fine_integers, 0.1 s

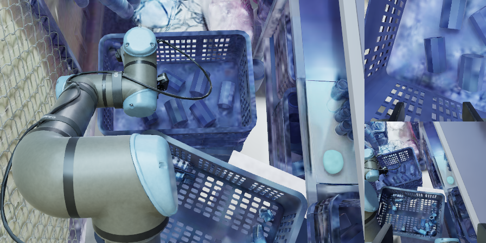R 262 -102 827, 46 -2 -89, -1 -100 2, 88. L 637 251 -31, -11 1 -99, 61 -79 -8, 66. Camera 278 42 1205, 25 7 -97, 26 -97 0
26164,-10241,82702,30296,-131,7388,8760,63749,25050,-3147,-29225,-10025,1513,6560

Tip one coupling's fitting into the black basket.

26164,-10240,82703,30296,-131,7389,8760,66521,25164,-9263,-28903,-11162,2689,6521
